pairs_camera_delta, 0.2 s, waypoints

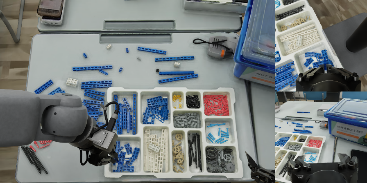R 318 147 868, -23 -52 82, 96 -23 12, 88. L -59 193 951, 32 48 82, -41 85 -34, 5. Camera 997, 0 -38 -93

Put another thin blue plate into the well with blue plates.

L: position x=+0 y=+8 z=+14 rotation rx=-0.2 ry=+0.1 rz=-0.1 grip=-5
